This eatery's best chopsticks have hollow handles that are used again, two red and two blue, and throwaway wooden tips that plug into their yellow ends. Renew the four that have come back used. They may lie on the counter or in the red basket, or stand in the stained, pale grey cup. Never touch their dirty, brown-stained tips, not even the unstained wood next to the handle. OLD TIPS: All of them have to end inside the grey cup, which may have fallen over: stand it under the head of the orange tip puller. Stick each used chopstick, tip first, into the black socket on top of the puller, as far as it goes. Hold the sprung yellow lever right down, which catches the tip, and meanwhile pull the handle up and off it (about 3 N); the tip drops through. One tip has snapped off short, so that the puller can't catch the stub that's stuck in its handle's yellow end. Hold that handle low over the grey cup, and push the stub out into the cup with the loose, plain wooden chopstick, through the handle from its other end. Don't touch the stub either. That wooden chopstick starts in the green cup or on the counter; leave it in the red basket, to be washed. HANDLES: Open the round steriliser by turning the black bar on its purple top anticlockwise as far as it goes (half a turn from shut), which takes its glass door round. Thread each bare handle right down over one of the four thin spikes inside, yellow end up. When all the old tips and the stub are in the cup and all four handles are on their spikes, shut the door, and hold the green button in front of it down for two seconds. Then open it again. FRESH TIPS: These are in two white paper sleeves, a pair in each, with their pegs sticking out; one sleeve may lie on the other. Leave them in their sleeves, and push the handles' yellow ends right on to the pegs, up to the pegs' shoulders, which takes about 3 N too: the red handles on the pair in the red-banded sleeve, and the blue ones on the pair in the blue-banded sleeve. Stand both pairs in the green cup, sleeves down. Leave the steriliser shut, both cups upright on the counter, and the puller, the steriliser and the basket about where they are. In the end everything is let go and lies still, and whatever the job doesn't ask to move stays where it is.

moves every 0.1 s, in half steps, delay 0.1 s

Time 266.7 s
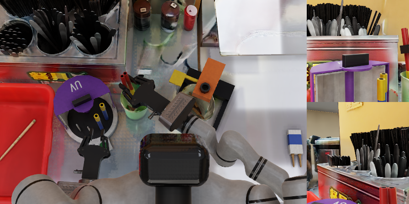C571 R478760358422516561562503578025e587739276 L459781329508512599600500492025e452724223

R502518500
R502512500
R502506500
hold
hold
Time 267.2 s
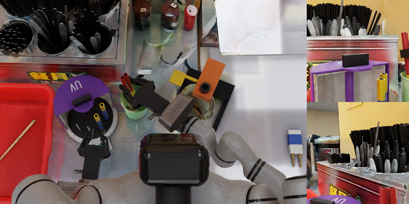C571 R478761358422516561562503578025e585739274 L459781329508512599600500492025e452724223

R502504500
hold
hold
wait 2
R500500500500500500520
R500500500500500500520
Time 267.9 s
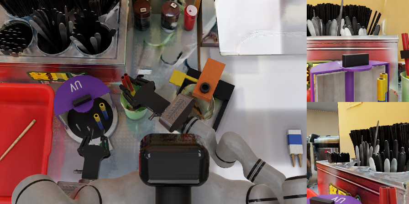C571 R479762358423516561562503578031e585740274 L459781329508512599600500492025e452724223

R500500500500500500514
hold
hold
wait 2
R523494481
R546486462
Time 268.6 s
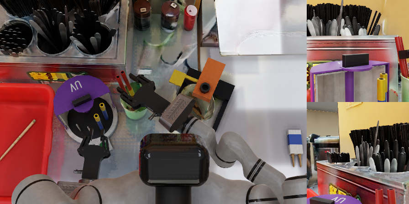C571 R480761357422515561562503578045e587739273 L459781329508512599600500492025e452724223

R560490453
R541500472
R517506489534492470500
R500502496571484444500
R498500498584482432500
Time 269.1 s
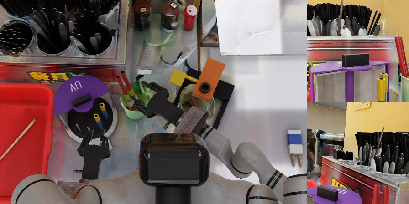C571 R487759351422516561555470578045e593736266 L459781329508512599600500492025e452724223

R500502500583482434500
R500500498584480432500
R500502498583482434500
R527494485552484455500e528484491
R553494473515490479500
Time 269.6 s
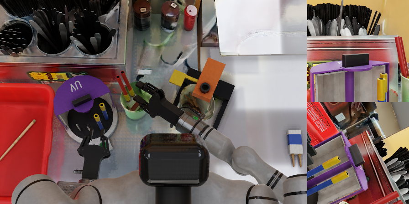C571 R488759350422517560512409540045e595735266 L459781329508512599600500492025e452724223

R570496468499490486500e582444498
R549502478501494488500
R549504482501494486511e548458500
R561502483501492482511
R577504484503492478507
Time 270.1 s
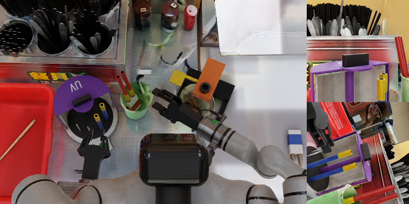C571 R503757343420525555496407537055e611723268 L459781329508512599600500492025e452724223

R553502491503494484500e533460484
R553506491499496482500
R565502491505492474500e540434500
R578504494503492472500e537430486
R579506492499492472500e533426486
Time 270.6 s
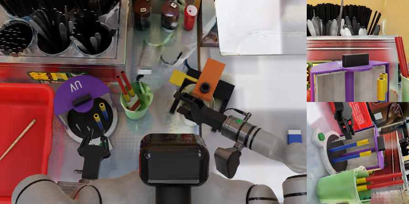C571 R516757342423536552481409536055e622707270 L459781329508512599600500492025e452724223

R579512488504488464500e528416495
R567510489502492470500
R567508491500492470500
R571508492498492468500
R558508495499494474500
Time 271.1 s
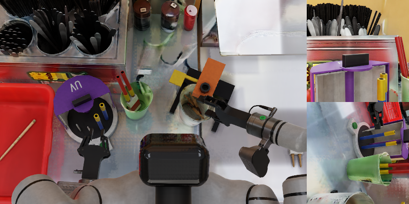C571 R533759339431555546457417535055e628689270 L459781329508512599600500492025e452724223

R558510495497492474500
R568510496495492472500
R558508499495494476500
R558512497495494476500
R566514497495490472500e496466502
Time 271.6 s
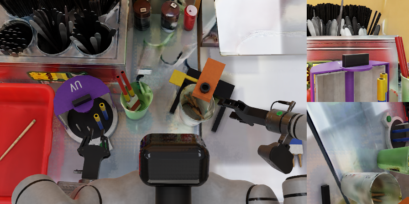C571 R548762338442571540437430533055e628674271 L459781329508512599600500492025e452724223

R562512499495492476500e498476502
R560514499493492478500
R568518498491490474500
R560514503495490478500
R558514503495490478500
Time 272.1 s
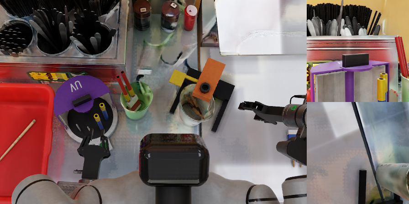C571 R565766337456584532420447530055e627668273 L459781329508512599600500492025e452724223

R564518501491488478500
R562518501493488478500
R560520501493490480500
R566522499491486478500
R566522503491488480500e501520518
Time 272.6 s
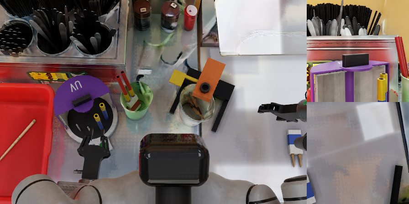C571 R583771337473594521408468523055e627668278 L459781329508512599600500492025e452724223

R560526503491488482500e501528520
R562530501489486481500
R564530501489486481500
R536516504495492490500
R530526504493490490500
